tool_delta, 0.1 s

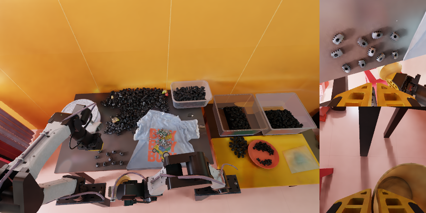R -179 924 122, -63 78 8, -6 -15 99, 5. L -278 764 288, 29 96 -5, 96 -29 -4, 3. Camera 885, 0 83 56, 100 0 0

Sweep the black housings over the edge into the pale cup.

R504512507500500500495 L510503513494499503499
